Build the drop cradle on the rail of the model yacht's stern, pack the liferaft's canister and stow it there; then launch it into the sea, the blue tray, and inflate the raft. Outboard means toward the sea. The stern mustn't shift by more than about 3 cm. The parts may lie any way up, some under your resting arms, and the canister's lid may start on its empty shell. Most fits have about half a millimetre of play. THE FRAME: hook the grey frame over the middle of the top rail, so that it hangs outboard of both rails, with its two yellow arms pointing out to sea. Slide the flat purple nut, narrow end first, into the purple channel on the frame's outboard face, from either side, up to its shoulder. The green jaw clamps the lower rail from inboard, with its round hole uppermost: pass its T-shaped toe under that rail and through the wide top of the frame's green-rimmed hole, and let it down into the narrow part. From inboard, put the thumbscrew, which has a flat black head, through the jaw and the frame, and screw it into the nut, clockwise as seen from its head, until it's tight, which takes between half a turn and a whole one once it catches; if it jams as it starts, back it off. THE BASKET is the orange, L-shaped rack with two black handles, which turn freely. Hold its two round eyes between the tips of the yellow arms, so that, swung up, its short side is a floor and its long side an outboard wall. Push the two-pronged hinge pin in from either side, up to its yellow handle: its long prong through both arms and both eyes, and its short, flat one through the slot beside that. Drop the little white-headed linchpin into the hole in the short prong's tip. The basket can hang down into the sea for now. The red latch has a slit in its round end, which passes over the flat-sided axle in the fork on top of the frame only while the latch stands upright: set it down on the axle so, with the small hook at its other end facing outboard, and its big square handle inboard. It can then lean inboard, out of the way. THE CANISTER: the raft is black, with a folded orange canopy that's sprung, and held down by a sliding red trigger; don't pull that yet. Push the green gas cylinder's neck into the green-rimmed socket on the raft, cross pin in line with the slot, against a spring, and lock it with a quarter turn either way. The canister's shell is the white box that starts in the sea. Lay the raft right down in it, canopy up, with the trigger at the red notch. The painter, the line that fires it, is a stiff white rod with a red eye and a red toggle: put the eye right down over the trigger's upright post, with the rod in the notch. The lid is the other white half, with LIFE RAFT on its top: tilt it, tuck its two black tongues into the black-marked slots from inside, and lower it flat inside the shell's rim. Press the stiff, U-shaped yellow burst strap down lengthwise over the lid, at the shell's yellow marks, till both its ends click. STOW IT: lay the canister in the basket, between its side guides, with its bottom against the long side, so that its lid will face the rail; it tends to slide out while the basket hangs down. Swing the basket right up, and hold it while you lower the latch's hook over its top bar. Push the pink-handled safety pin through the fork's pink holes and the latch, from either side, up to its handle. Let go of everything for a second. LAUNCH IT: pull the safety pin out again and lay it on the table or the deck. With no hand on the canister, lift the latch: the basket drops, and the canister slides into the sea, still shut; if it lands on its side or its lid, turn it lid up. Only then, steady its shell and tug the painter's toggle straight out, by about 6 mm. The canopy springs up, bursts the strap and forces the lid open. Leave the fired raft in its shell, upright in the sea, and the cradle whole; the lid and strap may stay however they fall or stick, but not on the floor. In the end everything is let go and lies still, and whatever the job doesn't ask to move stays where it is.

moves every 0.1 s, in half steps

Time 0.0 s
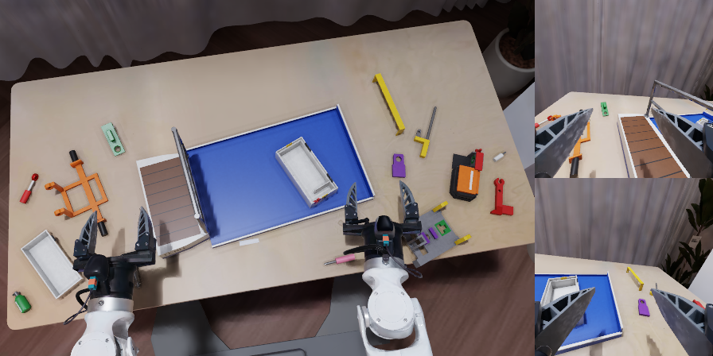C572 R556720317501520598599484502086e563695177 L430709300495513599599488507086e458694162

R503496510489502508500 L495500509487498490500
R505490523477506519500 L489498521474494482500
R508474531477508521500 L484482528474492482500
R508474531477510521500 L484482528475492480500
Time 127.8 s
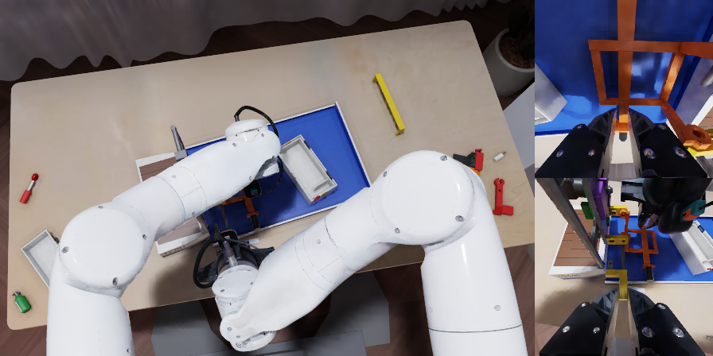C572 R482729288483584551595501531012e548626283 L482742338483594528405492469014e448642268

R495500523
R493500517
R497500510
R497500510
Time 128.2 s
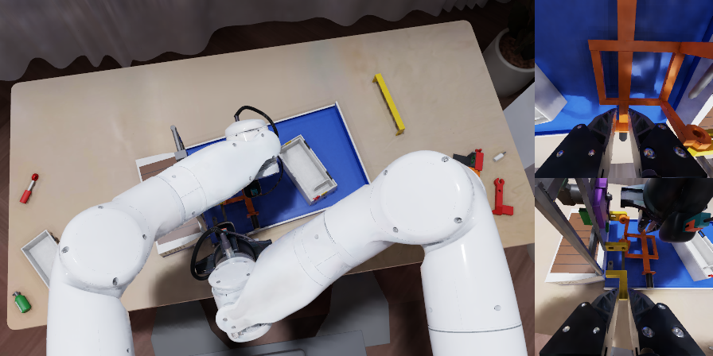C572 R481729291483584552595500531012e548626283 L482742338483594528405492469014e448642268

R496500512
R496500514e508510501
R496500516e508510501
R499500510
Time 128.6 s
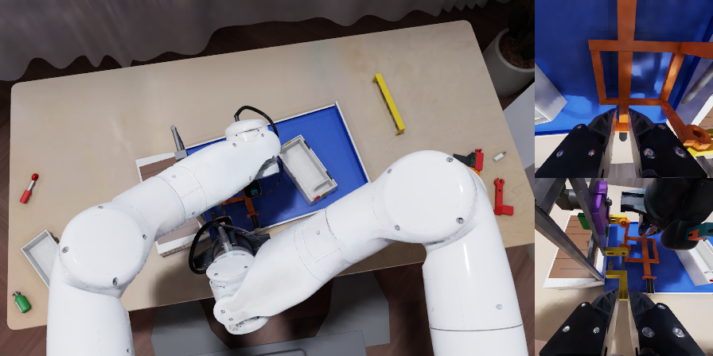C572 R481729293483584552595500531012e549627283 L482742338483594528405492469014e448642268

hold
hold
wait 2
R503500490
R507500481
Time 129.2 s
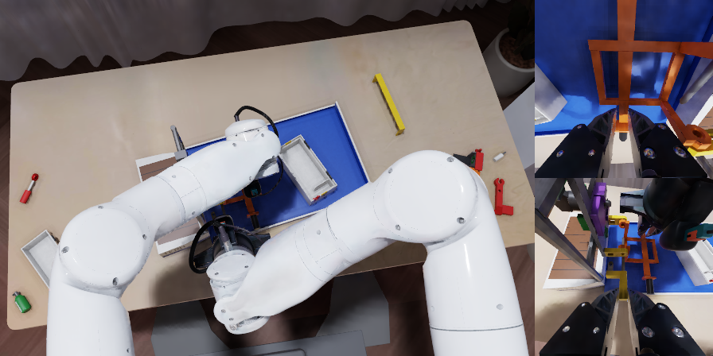C572 R481729294483583552595500531012e549627283 L482742338483594528405492469014e448642268

R511498469
R511496463
R514494462
R514494460
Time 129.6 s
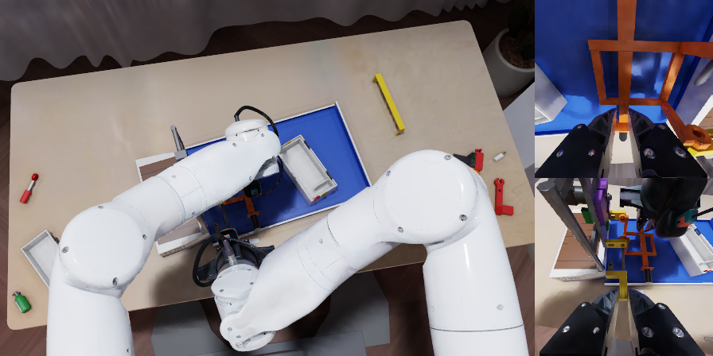C572 R483727287483583553595501530012e549627283 L482742338483594528405492469014e448642268

R512494459
R511496463
R508498475
R507500479502498500490
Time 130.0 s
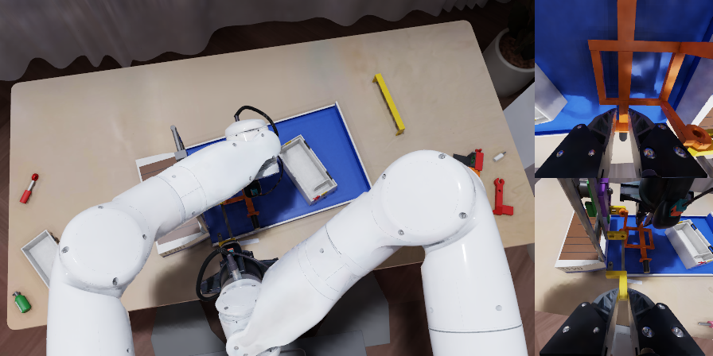C572 R485726282482583553595501530012e548626283 L482742338483594528405492469014e448642268

R507502479504500501490
R509506477504498499490
R507508481
R507508481504498499490
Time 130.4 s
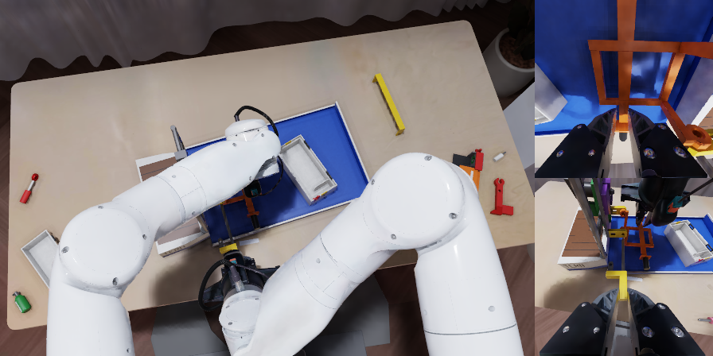C572 R485726279482581556595501530012e545626283 L482742338483594528405492469014e448642268

R509506481
R506506485510498501490
R503504494520500505490
R503506492512498502490
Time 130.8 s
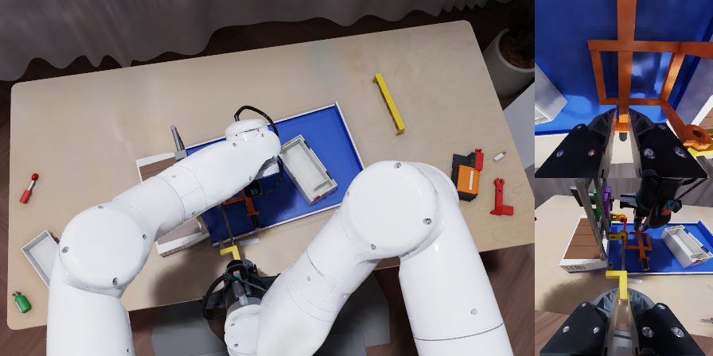C572 R486727278480575563595501530012e539626281 L482742338483594528405492469014e448642268

R503506492
R503502496
R503502496
R503502496
R502502498
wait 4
R500498502500500498490
R499500504
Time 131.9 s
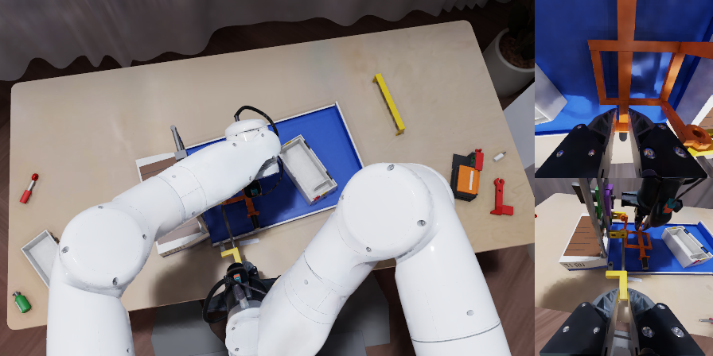C572 R486727277480575563595499531012e538626281 L482742338483594528405492469014e448642268

R497500506
R497500506502500500490
R497502506
R497502506504500501490
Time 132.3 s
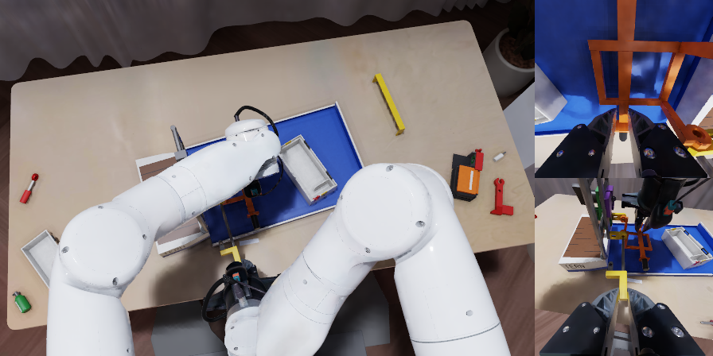C572 R486727278480575564595499531012e537626281 L482742338483594528405492469014e448642268

R497504506
R499504506
R499504506504502501490
R499504508
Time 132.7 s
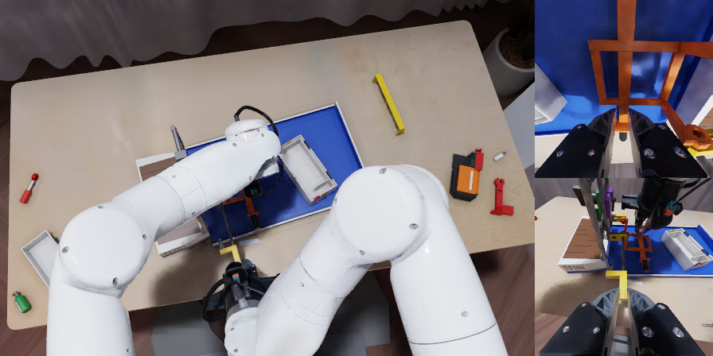C572 R485728279480573565595499531012e536627280 L482742338483594528405492469014e448642268

R499506510504500501490
R499506508
R497506508504500501490
R497506508
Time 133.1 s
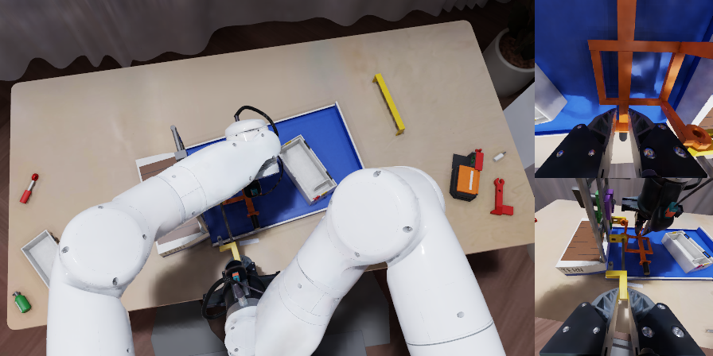C572 R485729280479571567595499531012e535627280 L482742338483594528405492469014e448642268

R499506508502500500490
R499504506
hold
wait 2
R499500504
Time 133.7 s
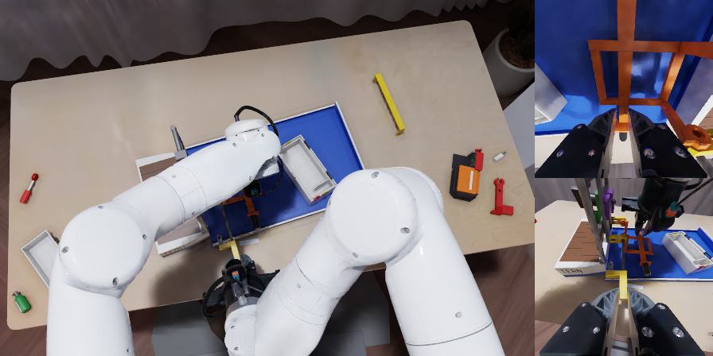C572 R485729281479571567595499531012e535628280 L482742338483594528405492469014e448642268

R497500508
R497500510
R497500510
R493500517
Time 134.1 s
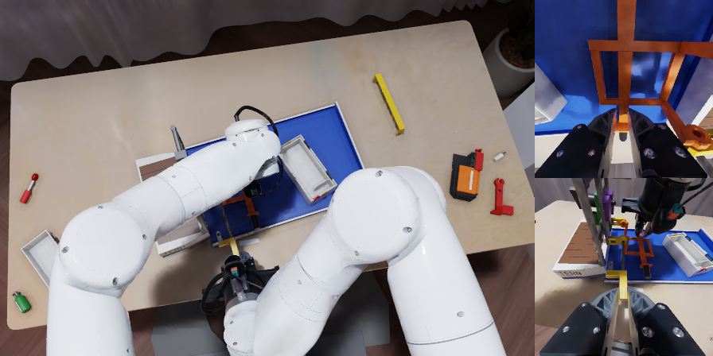C572 R484729283479571567595498531012e536628280 L482742338483594528405492469014e448642268

R492500525
R490498529
R490498527
R490498525
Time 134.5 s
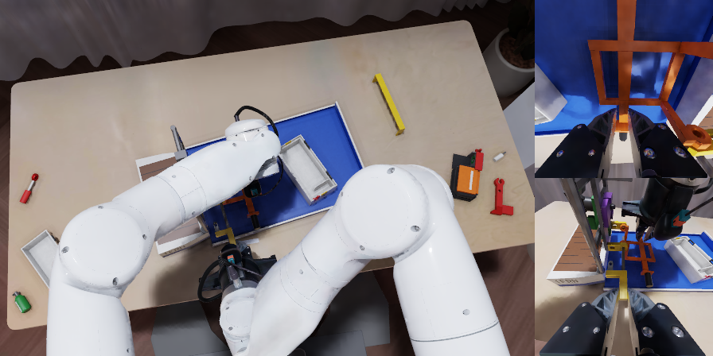C572 R482729288479571567595498532012e538628281 L482742338483594528405492469014e448642268

R493498523e517508507
R493498519e516508504
R497498510
R497498510
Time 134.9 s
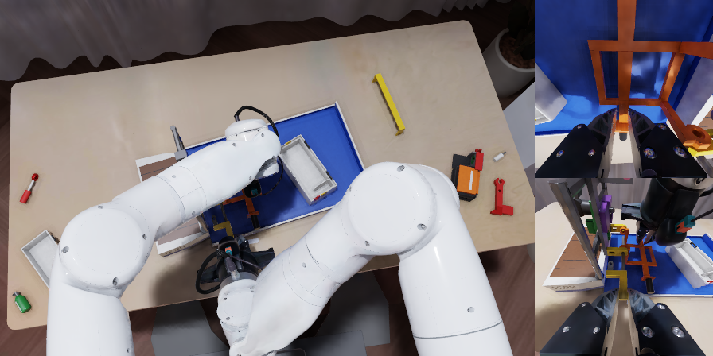C572 R481729291479571567595498531012e540629282 L482742338483594528405492469014e448642268

R496498514
R494498515
R494498515
R497498510
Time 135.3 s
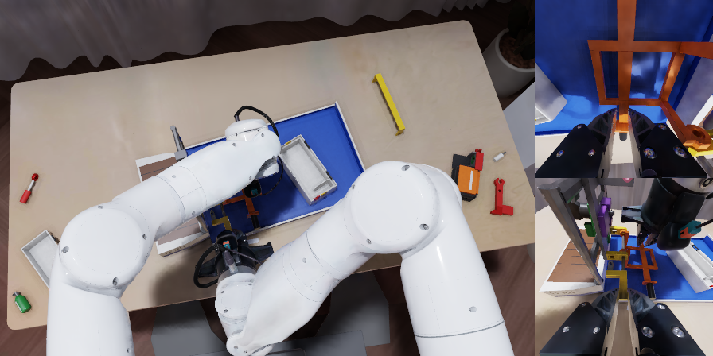C572 R481729294479571567595498531012e541629282 L482742338483594528405492469014e448642268

hold
hold
hold
R497498504
R497498508
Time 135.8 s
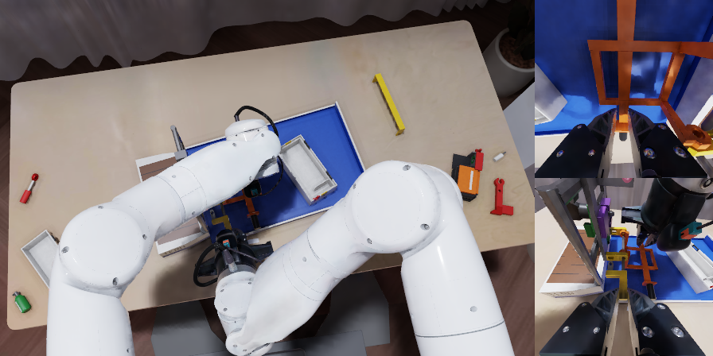C572 R480729294479571567595498531012e541629282 L482742338483594528405492469014e448642268

R497500510
R497500510
R497498508
R499498506
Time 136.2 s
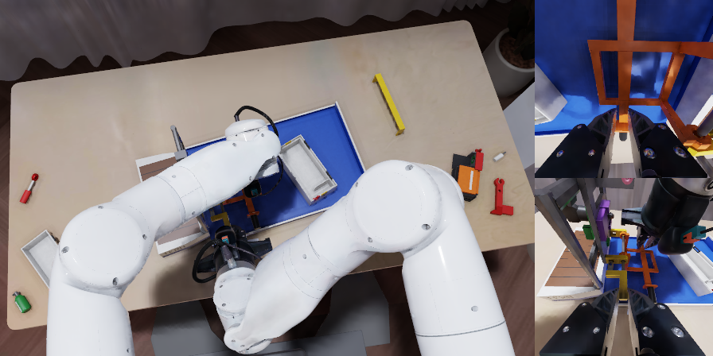C572 R480729296479571567595499531012e542629282 L482742338483594528405492469014e448642268

R499500504
R499500506
R497500508
R497500508
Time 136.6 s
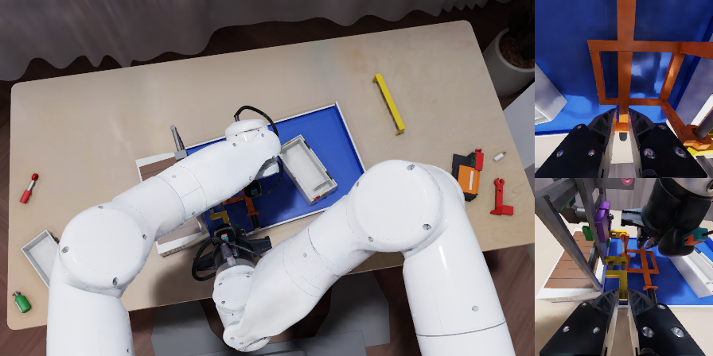C572 R480729297479571567595499531012e542629282 L482742338483594528405492469014e448642268

R497500510
R496500512
R498498512
R496498514
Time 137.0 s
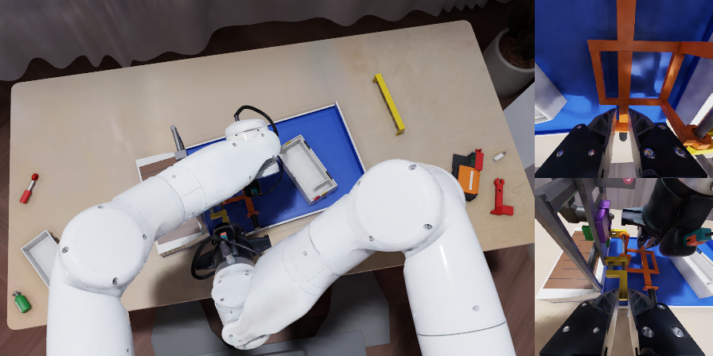C572 R479730297479572567595498531012e542629282 L482742339483594528405492469014e448642268

R496498514
R498498514
R498498514
R498498512
R498498512
R498498514
R498498514
R498498512
R498498512
R498496514
R498496514
R498498512
R498498512
R501498504
R502498498
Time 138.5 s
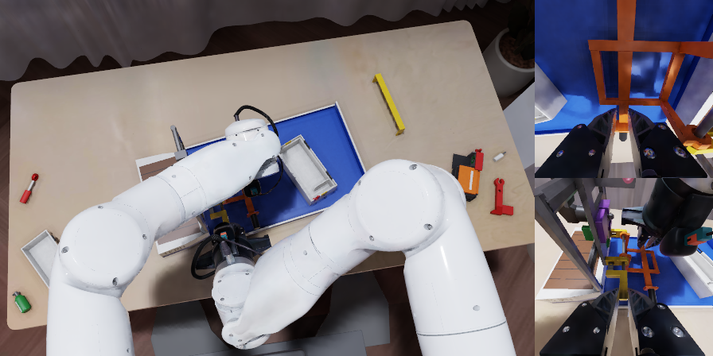C572 R479730297479572567595499531012e542629282 L482742339483594528405492469014e448642268

R505498495
R505498495
R502500498
hold
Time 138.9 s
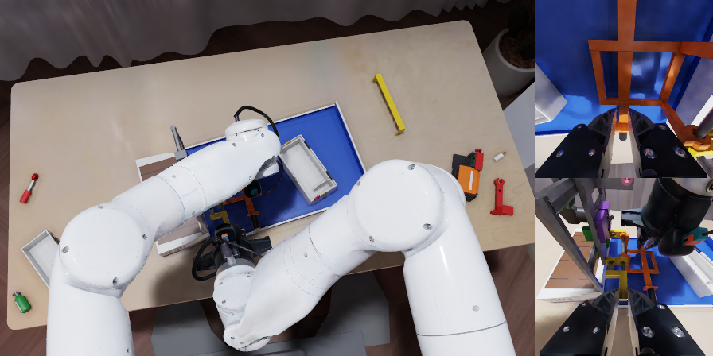C572 R480729297479571567595499531012e542629282 L482742338483594528405492469014e448642268

R501500504
R499500506
R499500508
R499500508
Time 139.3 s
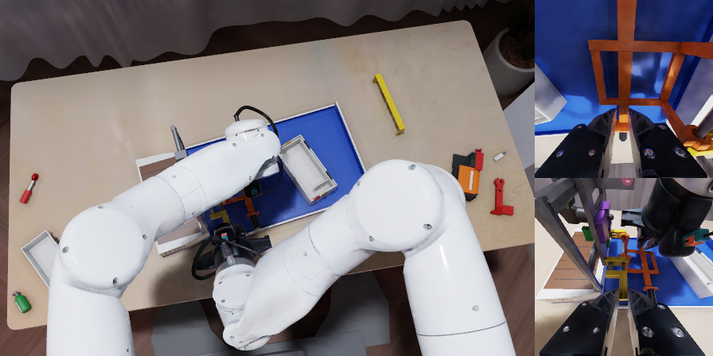C572 R480729297479571567595499531012e542629282 L482742338483594528405492469014e448642268

R499500508
R499498510
R498498512
R498498514
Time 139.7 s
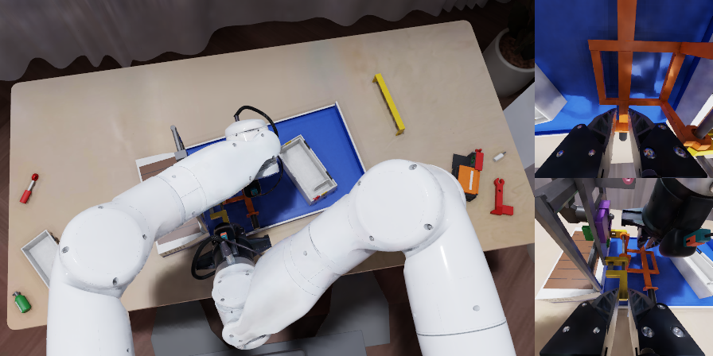C572 R479730297479572567595498531012e542629282 L482742338483594528405492469014e448642268

R498498514
R498498514
R498498514
R498498514
R498498514
R498498514
R498498514
R498498514
R498498514
R498498514
R498498514
R498498514
R498498514
R498498514
R501496508
R502496502
R502496502
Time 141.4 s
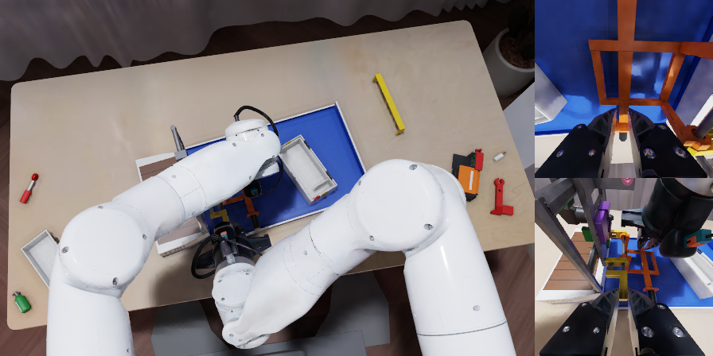C572 R479729297479571567595499531012e542629282 L482742338483595528405492469014e448642268

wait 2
R502496502
R501496504
R499496506
R499496508
R499496510
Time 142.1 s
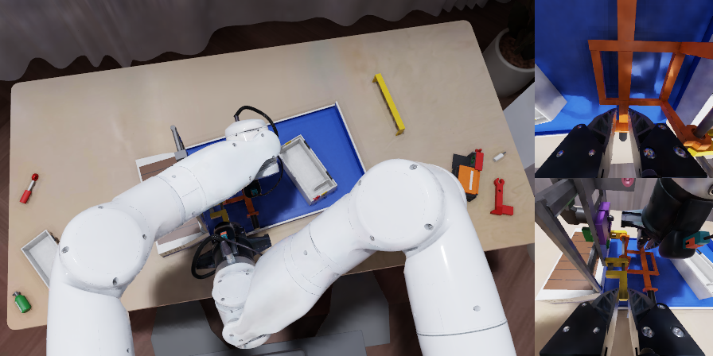C572 R479729298479571567595498532012e542629282 L482742338483594528405492469014e448642268

R496496512
R496496512
R499496510
R499496508
